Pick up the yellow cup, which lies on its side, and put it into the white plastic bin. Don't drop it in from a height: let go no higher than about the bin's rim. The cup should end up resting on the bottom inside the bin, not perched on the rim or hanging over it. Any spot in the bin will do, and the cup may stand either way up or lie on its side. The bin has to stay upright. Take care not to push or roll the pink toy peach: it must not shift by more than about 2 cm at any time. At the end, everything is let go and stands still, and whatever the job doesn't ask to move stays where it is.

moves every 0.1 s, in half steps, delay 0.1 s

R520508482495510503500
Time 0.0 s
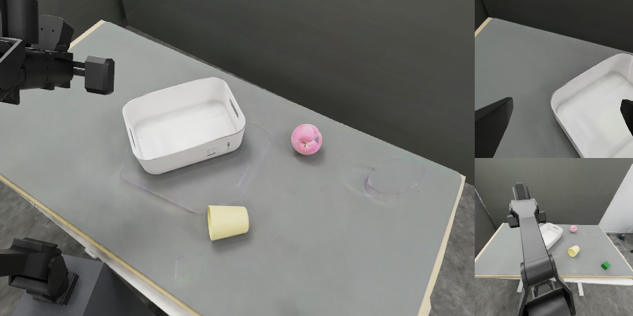C556 R425622389517564575597500478087

R542516465492518505500
R573532440482532509500
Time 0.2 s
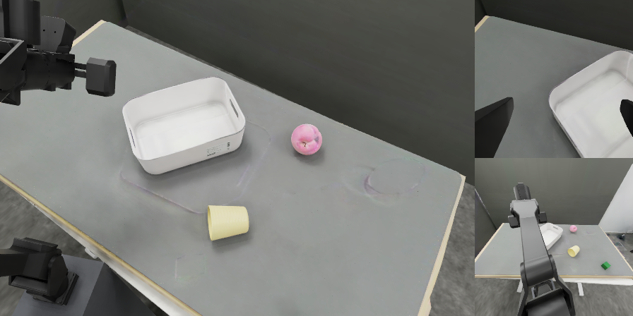C556 R427623387519566573597500474086

R593540423478542514500
R601546413476548518500
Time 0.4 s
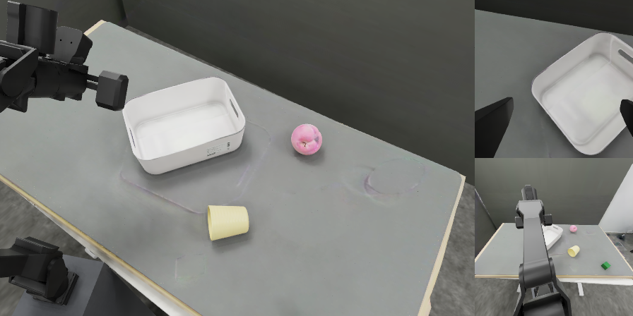C556 R438628378527573563591502459086

R602546414478548517500
R598550417479548519500
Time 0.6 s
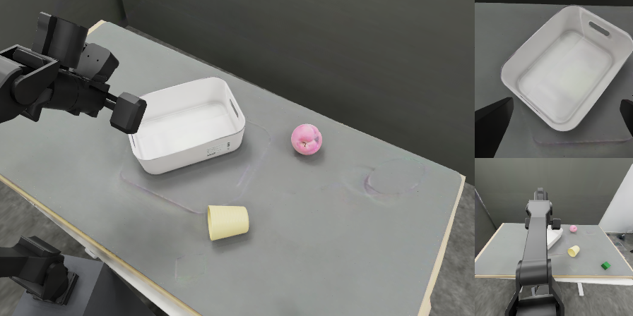C556 R445632371531578555585503447086

R598550417480548520500
R597552418483548521500
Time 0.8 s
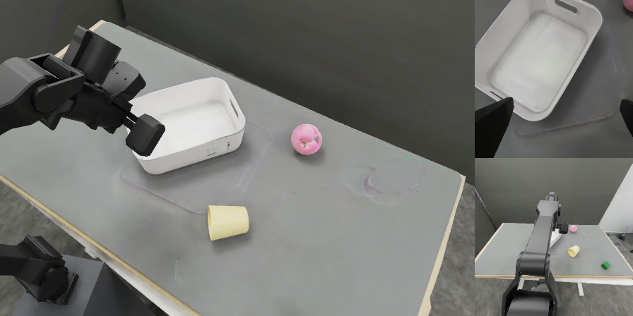C556 R455637363534584543575504434086

R597554418484548523500
R596560423485548524500
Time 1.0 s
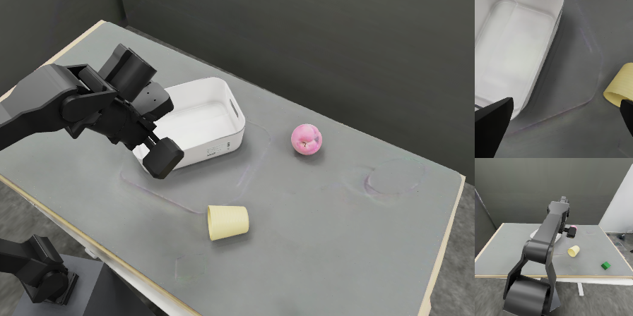C556 R465642354534589532562505422086

R594564424485548524500
R588576430488548525500
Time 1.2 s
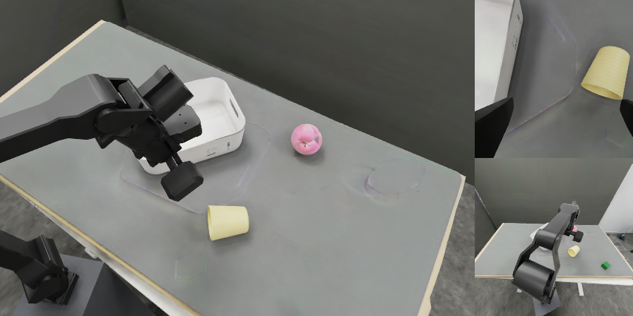C556 R475649346530593522548505412086

R587580436489548524500
R562574460491538520500
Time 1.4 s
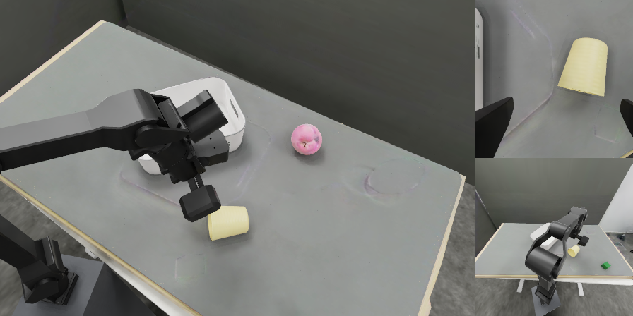C556 R483657339524596513532505405086

R537560480494528513500
R514530496497514507500
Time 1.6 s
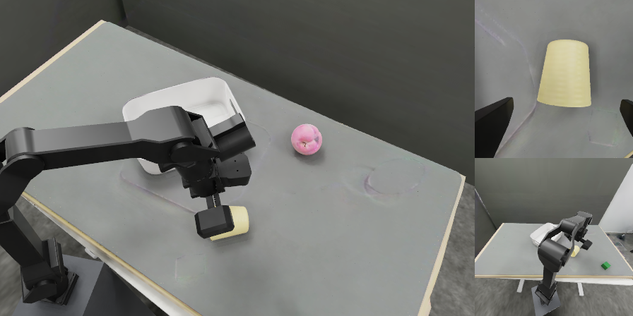C556 R489666335518598507518503402086

R506508498
hold
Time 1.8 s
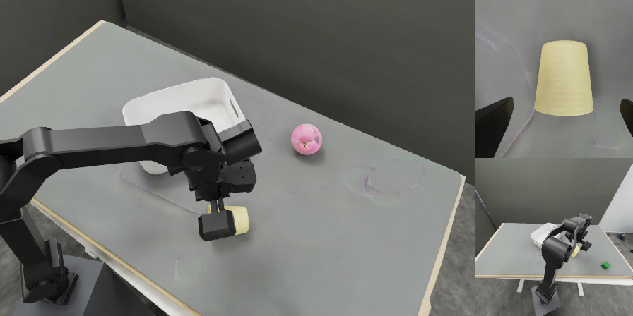C556 R490667335517598506515504401086

hold
hold
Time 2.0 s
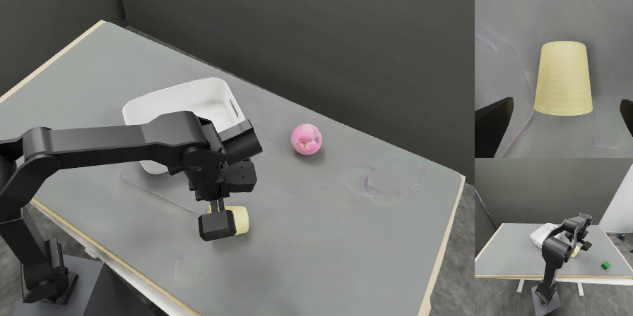C556 R490667335517598506515504401086

R507520500499498498500
R511544502
R514568503499498498500
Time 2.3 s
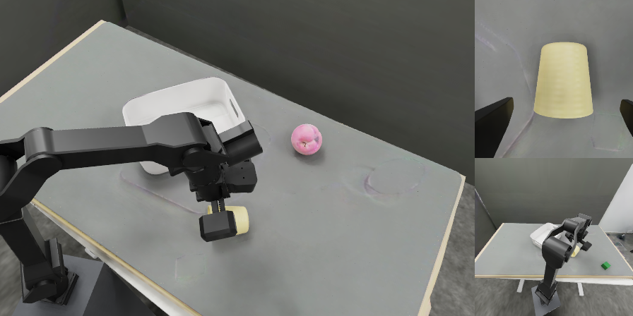C556 R491671335518598506516503401086

R517576503
R514568503
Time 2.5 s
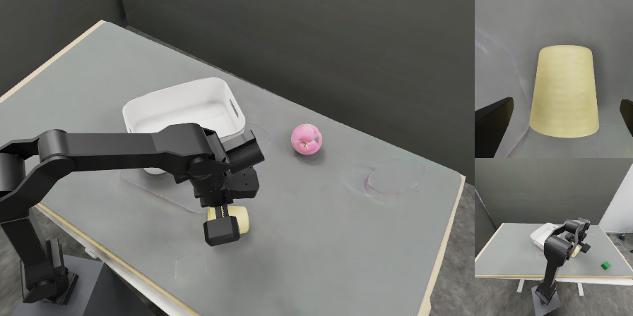C556 R492677336518598506516503401086

R511558502
R507542503
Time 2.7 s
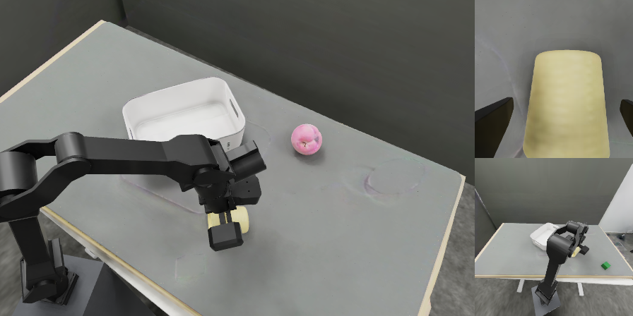C556 R494685336518598506517503401086

R506530501
R504516502
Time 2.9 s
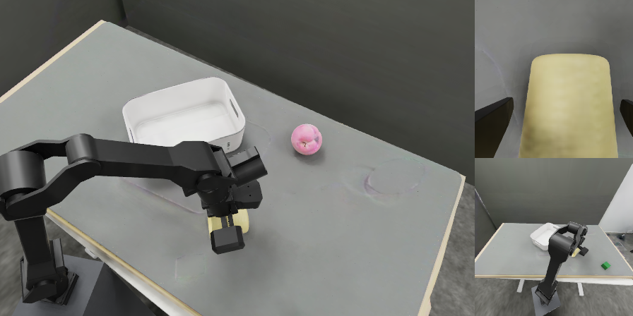C556 R494687336518598506517503401086

R503512501
R500508500
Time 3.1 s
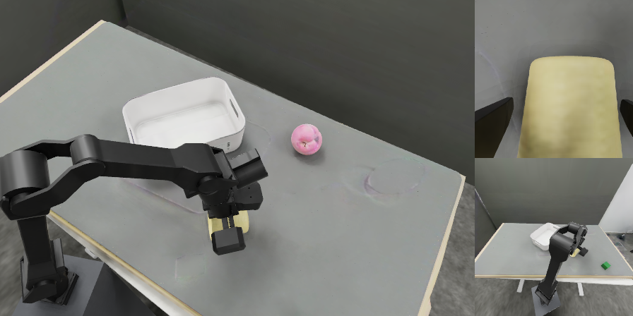C556 R494689336518598506517503401086

hold
hold
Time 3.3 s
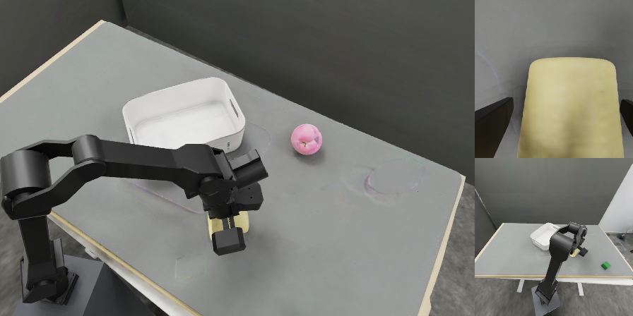C556 R494689336518598506517503401086

hold
R500500500500500500460
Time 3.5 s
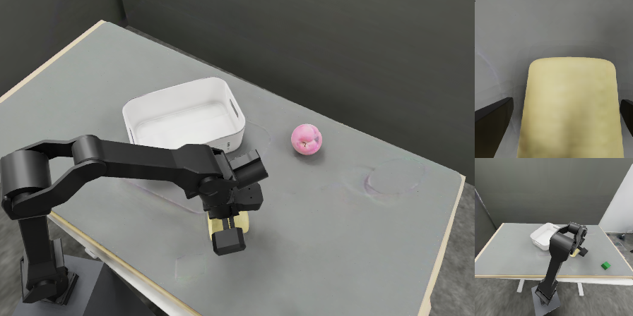C556 R494689336518598506517503401086

R500500500500498500460
R500500500500500500460
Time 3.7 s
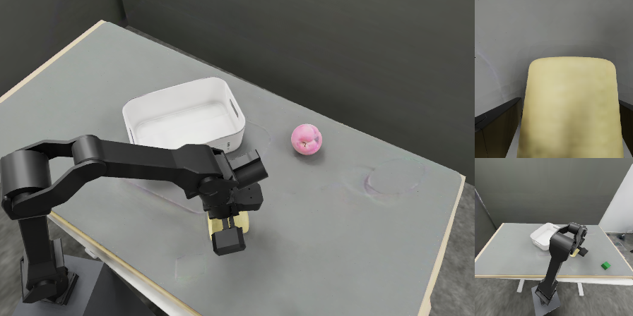C556 R494689336518598506517503401068

R500500500500500500460
R500500500500500500460
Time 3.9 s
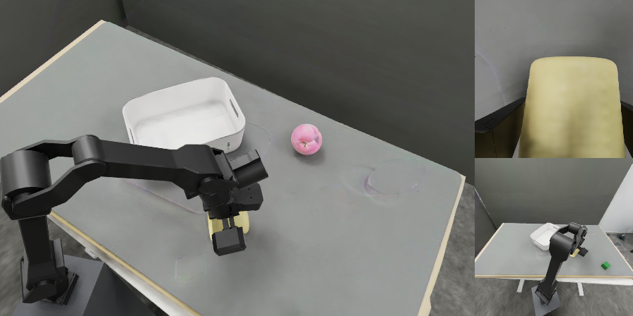C556 R494689336518598506517503402064

R501500502500500500460
R500482500
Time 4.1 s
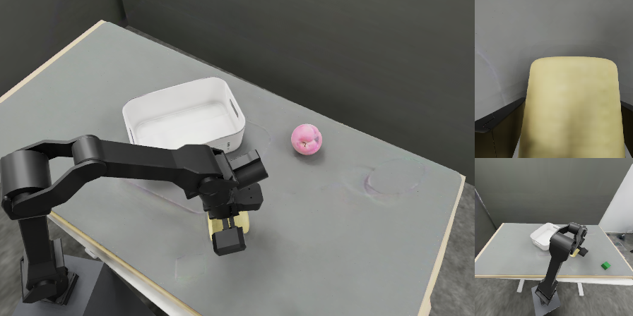C556 R494689336518598506517503402064

R500462500
R496434512499486498490
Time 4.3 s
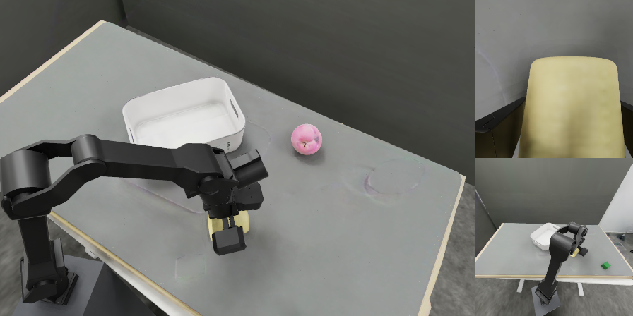C556 R494688336518598506517503402064

R492416524498472497490
R476410554498454497490
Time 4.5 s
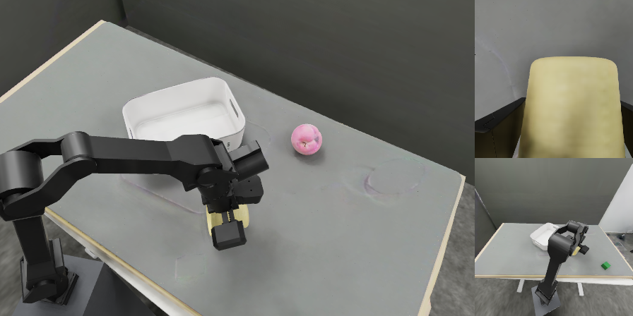C556 R494681337518598506522502403064

R467412577495446496490
R454430597495440496490
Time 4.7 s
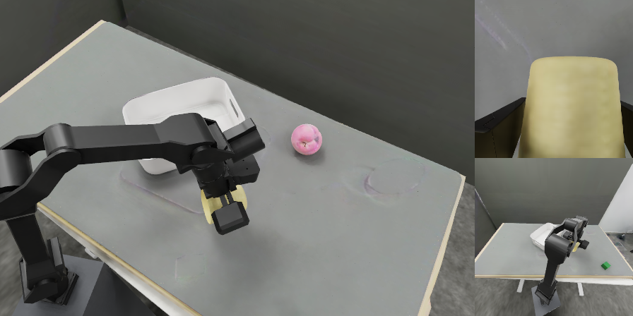C556 R490670346518598508543500410064

R450442607495440496490
R448462610495442496490
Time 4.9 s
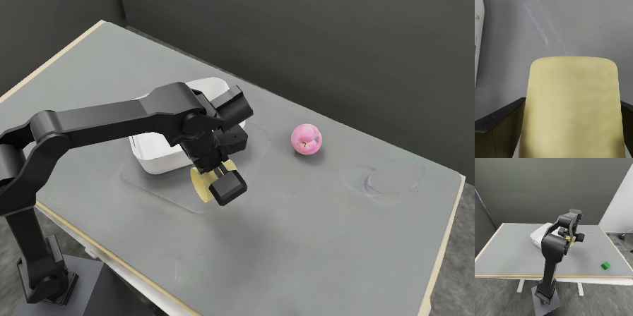C556 R485664356517598511562498421064

R447470613494442494490
R447478616494440494490
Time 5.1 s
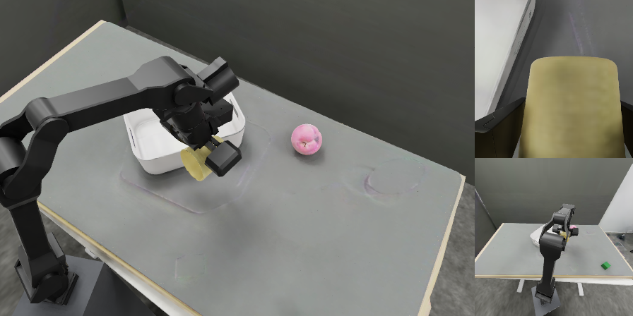C556 R481661365516598512573496431064

R447484616496440493490
R450492607497446495490
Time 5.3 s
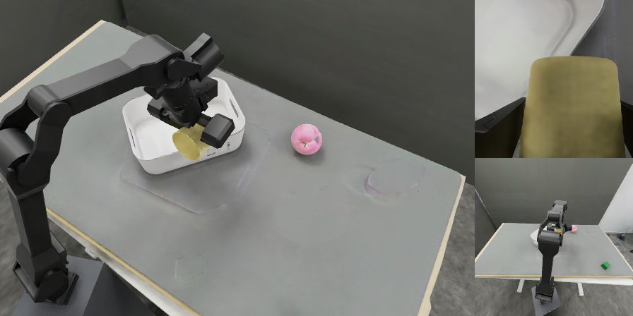C556 R474659380515598514588493453064

R455496599497450495490
R465498575498462497490
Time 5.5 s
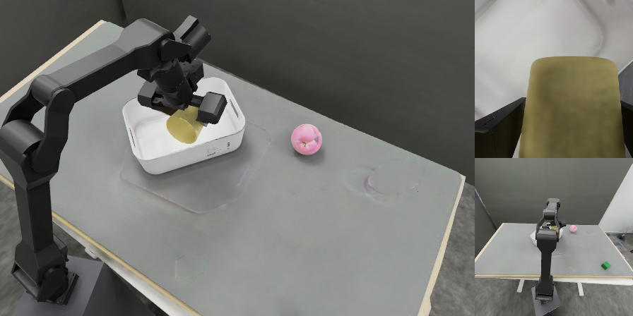C556 R470659388514598515593492465064

R472500556498472497490
R489500527499488498490
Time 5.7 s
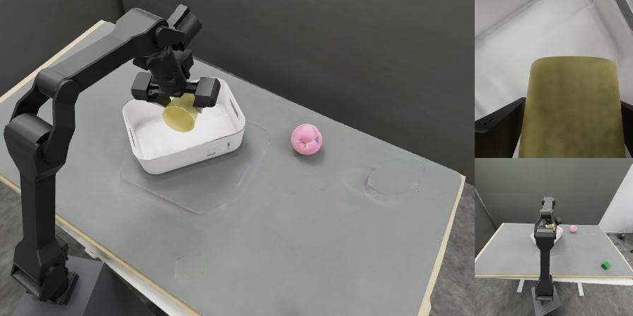C556 R467659395513598516597490478064

R497500509
hold
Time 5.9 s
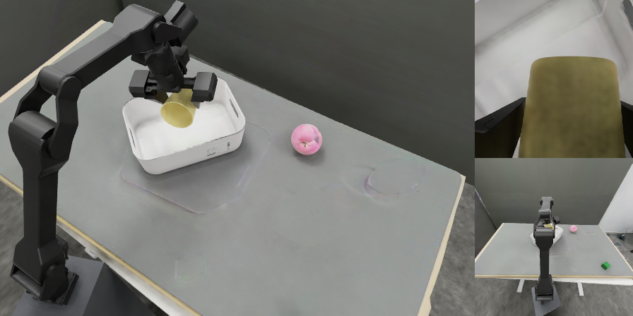C556 R466660397513598516598490481064

hold
hold
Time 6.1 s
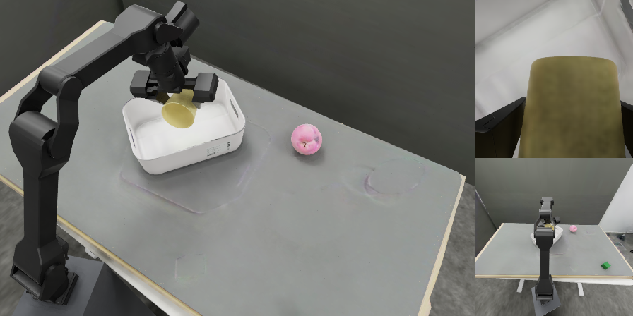C556 R466660397513598515598490481064

hold
R496522512
R490548525
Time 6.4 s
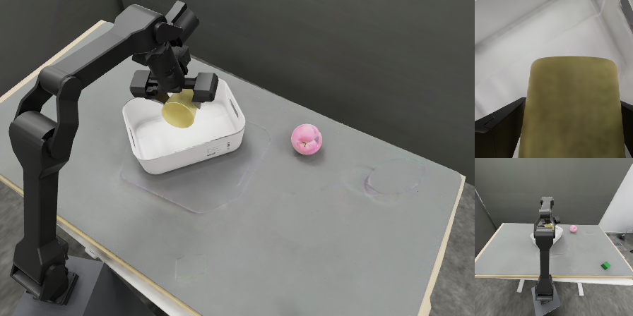C556 R466660397513598516598490481064

R491582523
R494600516
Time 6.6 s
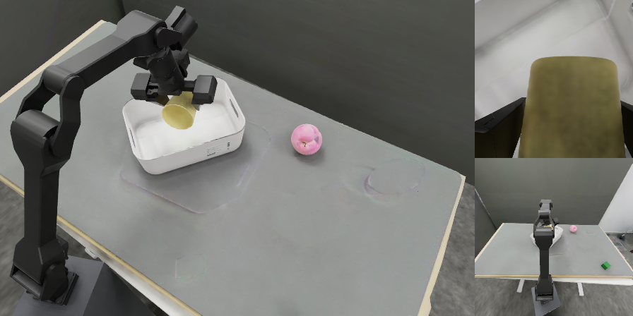C556 R465666400513598516598490482064

R499594506
R501578502
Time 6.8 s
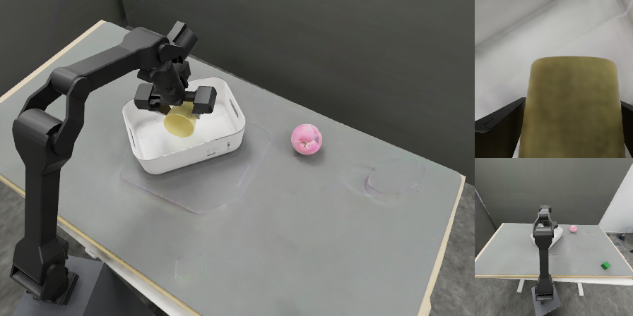C556 R464679401513598515598490481064

R502554499
R499540498
